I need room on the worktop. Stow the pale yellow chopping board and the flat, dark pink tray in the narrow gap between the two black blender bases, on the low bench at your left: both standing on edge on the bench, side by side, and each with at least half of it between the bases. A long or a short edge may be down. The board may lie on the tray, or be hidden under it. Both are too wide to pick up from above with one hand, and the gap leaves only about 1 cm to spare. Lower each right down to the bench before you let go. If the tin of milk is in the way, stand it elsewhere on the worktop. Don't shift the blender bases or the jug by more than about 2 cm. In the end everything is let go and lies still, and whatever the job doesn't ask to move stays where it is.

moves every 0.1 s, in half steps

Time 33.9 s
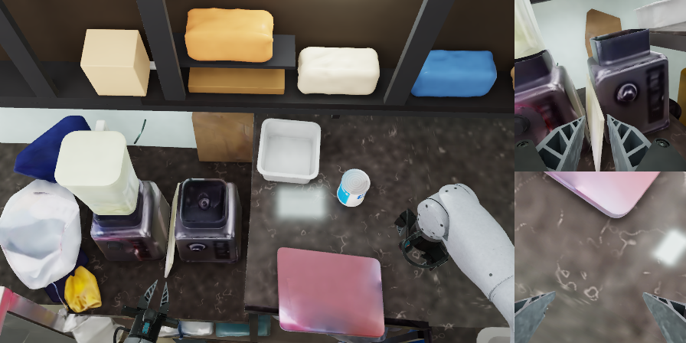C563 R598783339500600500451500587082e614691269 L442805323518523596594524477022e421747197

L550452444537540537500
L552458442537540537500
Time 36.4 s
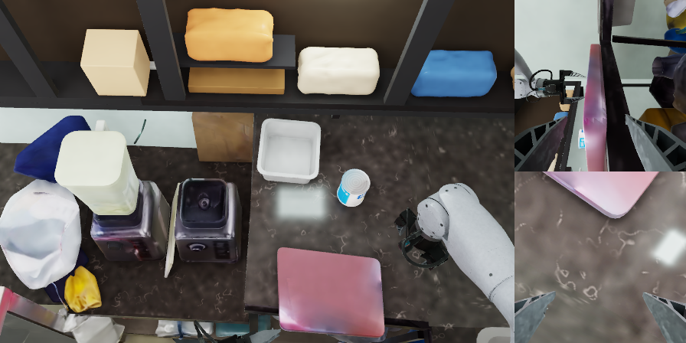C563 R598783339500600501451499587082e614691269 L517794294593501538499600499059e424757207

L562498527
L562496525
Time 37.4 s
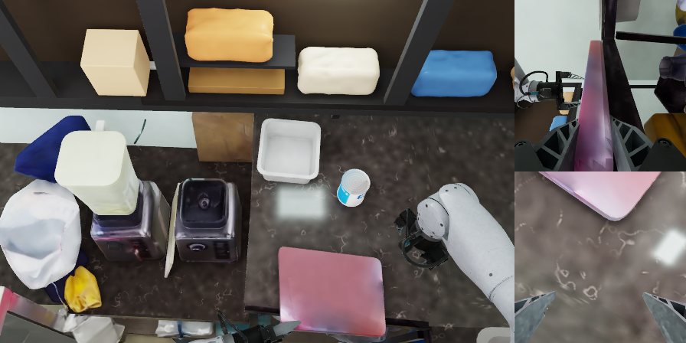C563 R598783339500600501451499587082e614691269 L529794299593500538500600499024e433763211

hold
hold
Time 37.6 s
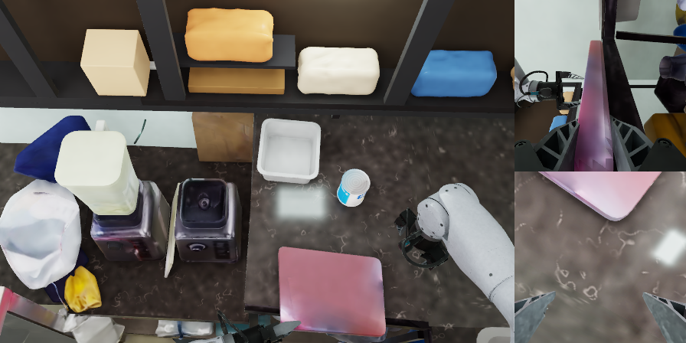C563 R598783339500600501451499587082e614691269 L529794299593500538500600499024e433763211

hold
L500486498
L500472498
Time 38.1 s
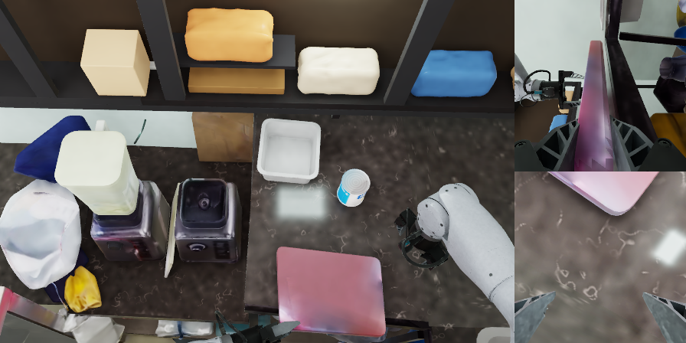C563 R598783339500600501451499587082e614691269 L527788298592501538500600497024e432760207

L440420500489486485490
L406436501480478479490
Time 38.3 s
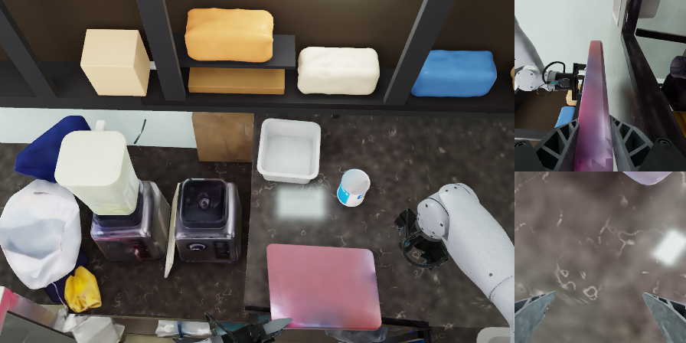C563 R598783339500600501451499587082e614691269 L520780298590498544507599492024e430756202

L380454499474474478490e452426443
L371456496472472476490e448416448
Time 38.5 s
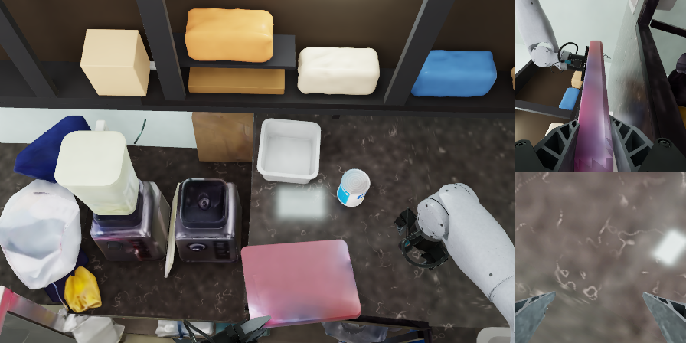C563 R598783339500600501451499587082e614691269 L508776298585495553516597483024e426748196

L369462488468468472490
L368466482466464468490
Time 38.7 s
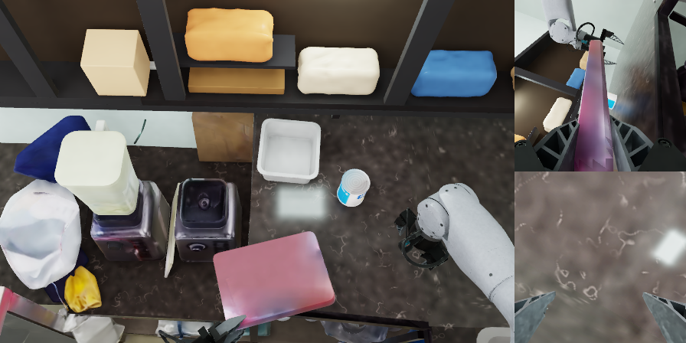C563 R598783339500600501451499587082e614691269 L494773298577494564529592474024e423739190

L381476469461460467490
L393484460457458465490e496376450
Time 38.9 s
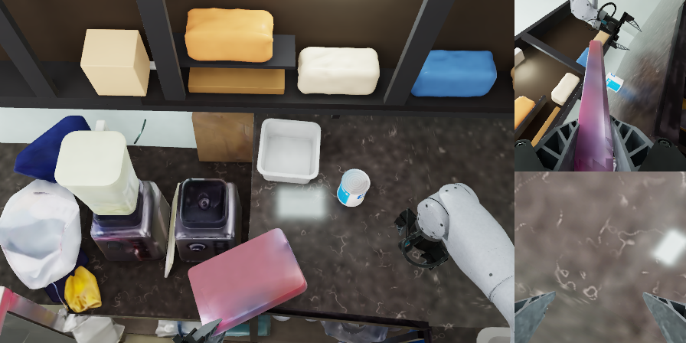C563 R598783339500600501451499587082e614691269 L482771295565495576545583467024e423727184

L412498448455458463490e505380462
L428506443457460463490
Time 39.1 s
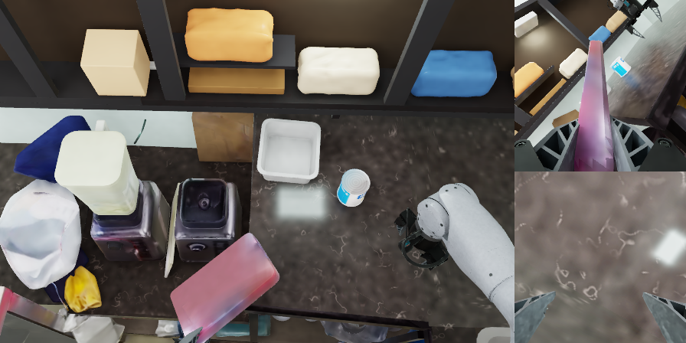C563 R598783339500600501451499587082e614691269 L473772289553501585560571462024e423716181

L442518446457458461490
L446526454457456461490
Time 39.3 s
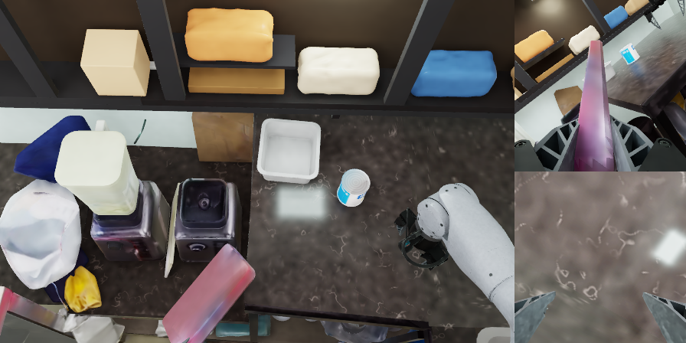C563 R598783339500600501451499587082e614691269 L466775284539508592575555463024e425707179

L449542466457458463490
L452552476459458463490
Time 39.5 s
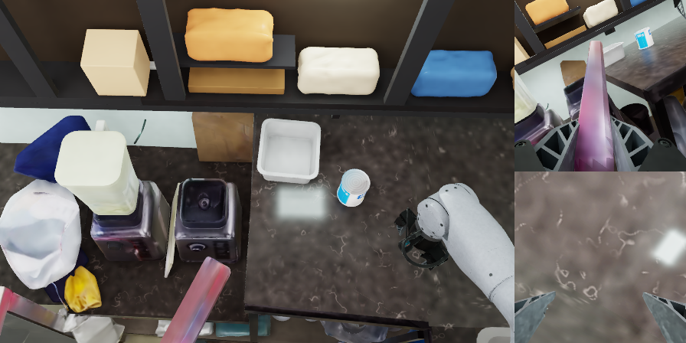C563 R598783339500600501451499587082e614691269 L460780281526519595587539469024e426703178

L453564491459458463490
L456574501459460463490
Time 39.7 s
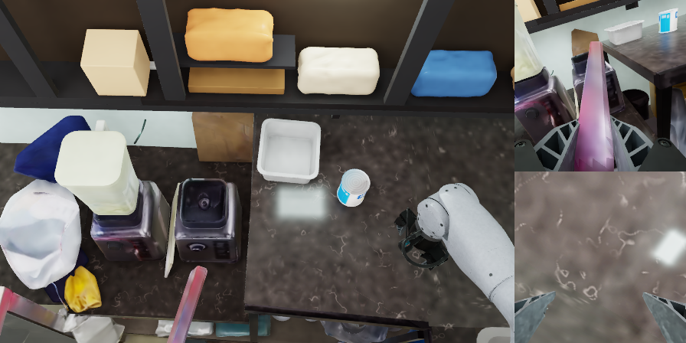C563 R598783339500600501451499587082e614691269 L455789279513533593595522478024e426703179

L461570517467464466490
L468564528472468470490
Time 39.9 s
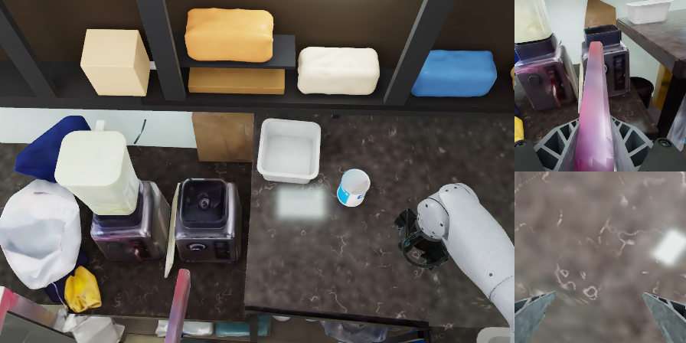C563 R598783339500600501451499587082e614691269 L450797280505544589599509490024e425706179

L478544528482480479490
L490520523493488486490
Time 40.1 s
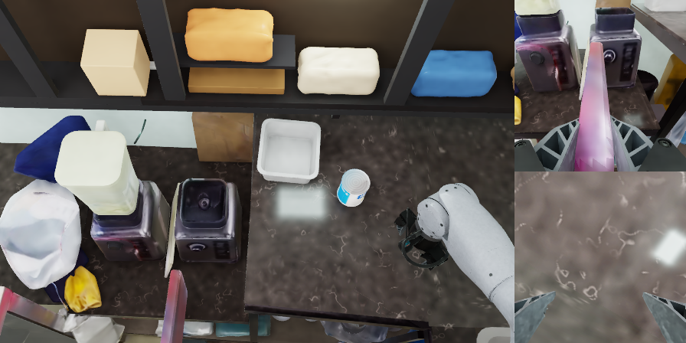C563 R598783339500600501451499587082e614691269 L448802282503550587600501496024e424709179

L493504517500494494490
L499496510
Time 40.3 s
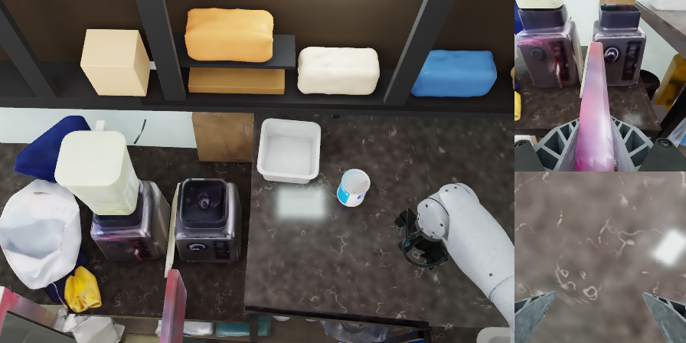C563 R598783339500600501451499587082e614691269 L448803283502551586600500498024e424711180

L501494508
L500494506
L500494506
L500494506
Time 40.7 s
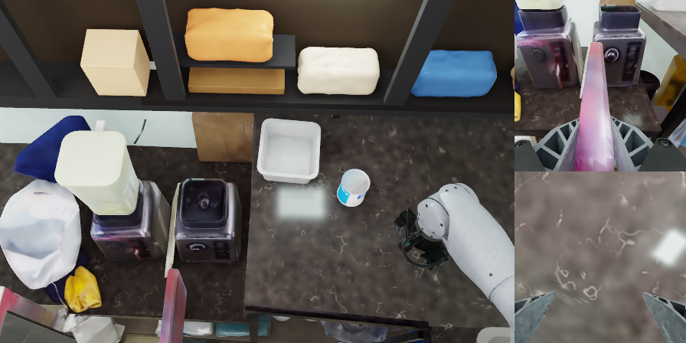C563 R598783339500600501451499587082e614691269 L448802283502550586600500498024e424711180

L500496506
L500496504
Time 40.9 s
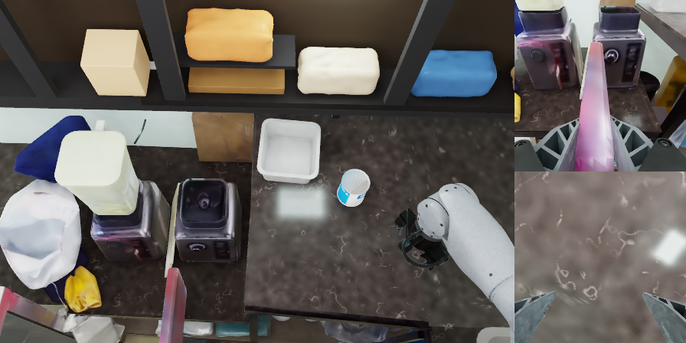C563 R598783339500600501451499587082e614691269 L448802283502550587600500498024e424711180

hold
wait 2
L501504512
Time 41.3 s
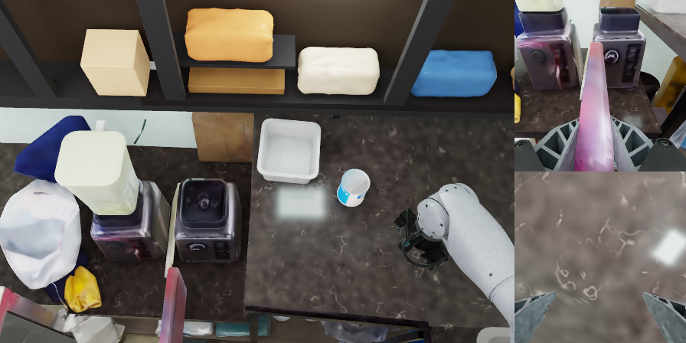C563 R598783339500600501451499587082e614691269 L448802284502550587600500498024e424711180

L502508524
L501516546504500500490
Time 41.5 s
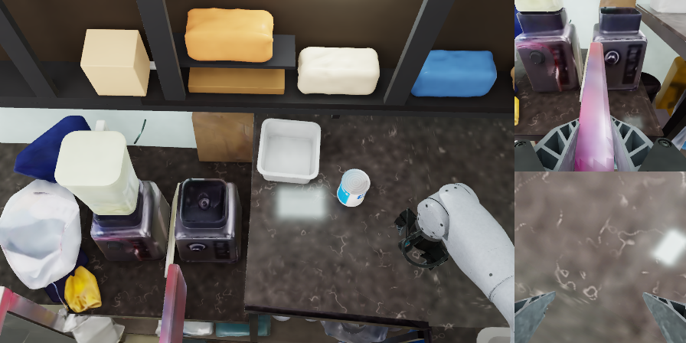C563 R598783339500600501451499587082e614691269 L448803287502549587600500498024e424715180

L502522560
L496520558504500500490
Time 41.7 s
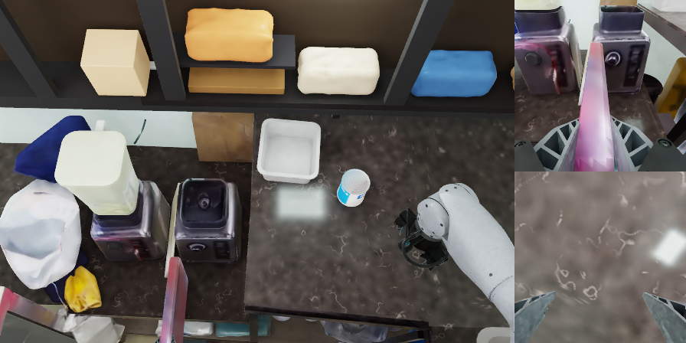C563 R598783339500600501451499587082e614691269 L448805293502548587600500498024e424721182

L492516549
L480512528
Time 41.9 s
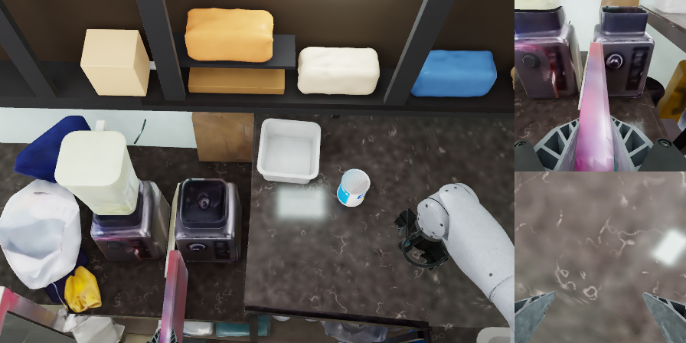C563 R598783339500600501451499587082e614691269 L447807297502548588600499498024e424725183

L471504514
L464504505
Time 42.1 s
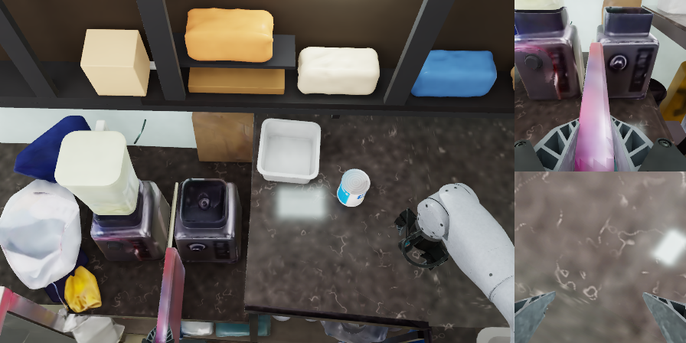C563 R598783339500600501451499587082e614691269 L444807298502547588600499498024e423726184

L464504503
L468504500
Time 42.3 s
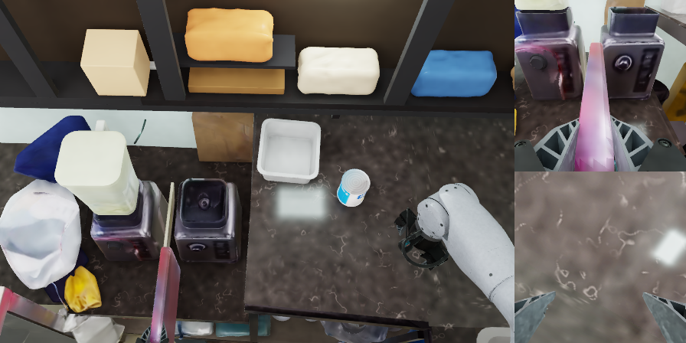C563 R598783339500600501451499587082e614691269 L441807298502547588600499498024e421725184

L472504502
L482504499
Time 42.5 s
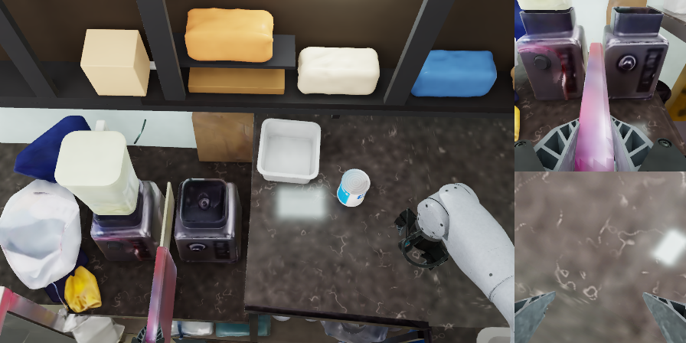C563 R598783339500600501451499587082e614691269 L438807299502547588600499498024e421725184

L492504499
hold
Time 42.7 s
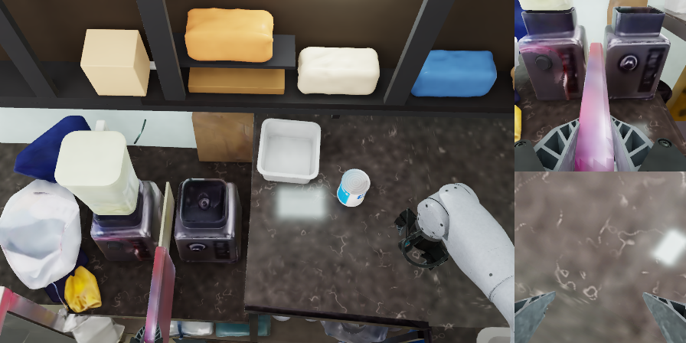C563 R598783339500600501451499587082e614691269 L438807299502547588600500498024e420725184

hold
hold
L499508510502500500490
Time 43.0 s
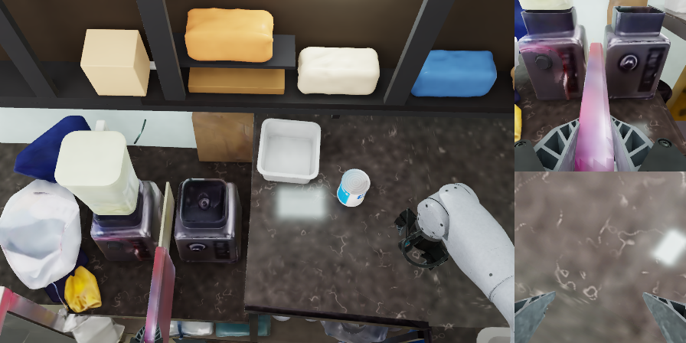C563 R598783339500600501451499587082e614691269 L438807299502547588600500498024e420725185

L500512522
L501510546
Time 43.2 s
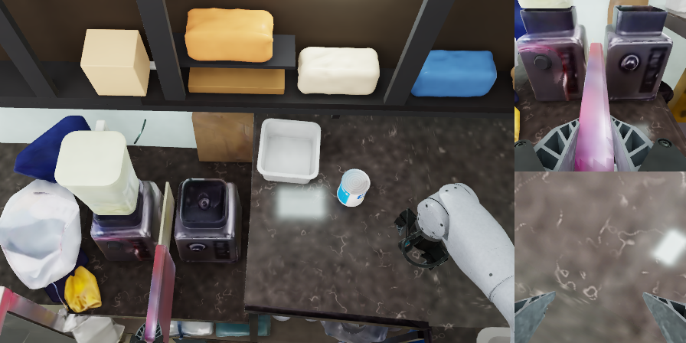C563 R598783339500600501451499587082e614691269 L438809301502547588600500498024e420728186

L503508562
L502502584
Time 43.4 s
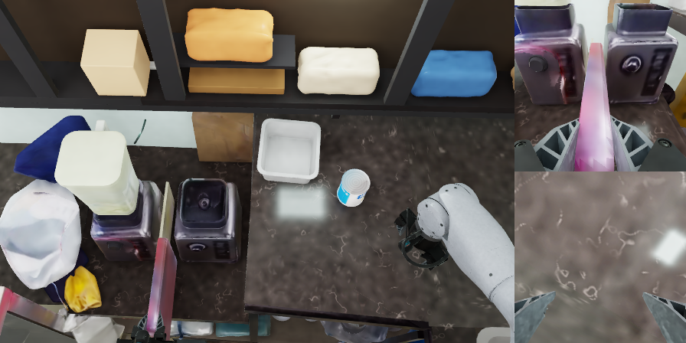C563 R598783339500600501451499587082e614691269 L438810308502548588600499498024e420734189

L501500594
L501498600
